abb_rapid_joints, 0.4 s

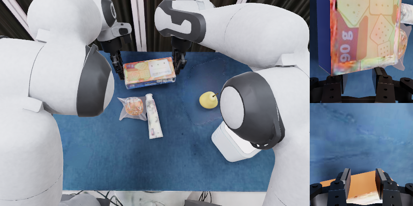R joints 9 42 10 -87 2 109 48, 581 -32 81, -37 5 -93, -90 -25 35, 32. L joints -15 40 18 -97 -26 101 43, 535 189 75, -50 -26 -83, -81 -21 55, 32. Camera 110 11 853, 37 4 -93, 10 -100 0
T_ROB_R: MoveAbsJ [9.4,42.5,10.2,-87.2,2.4,109.5,47.9], vmax, fine, tool0;
T_ROB_R: g_MoveTo 31.9;
T_ROB_L: MoveAbsJ [-15.3,39.5,18.2,-96.9,-26.0,100.7,43.1], vmax, fine, tool0;
T_ROB_L: g_MoveTo 32.0;

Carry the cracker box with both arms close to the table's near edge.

T_ROB_R: MoveAbsJ [9.6,35.5,11.7,-96.3,4.7,111.4,50.1], vmax, fine, tool0;
T_ROB_R: g_MoveTo 32.1;
T_ROB_L: MoveAbsJ [-17.7,30.9,18.5,-105.6,-25.5,101.0,41.8], vmax, fine, tool0;
T_ROB_L: g_MoveTo 31.7;
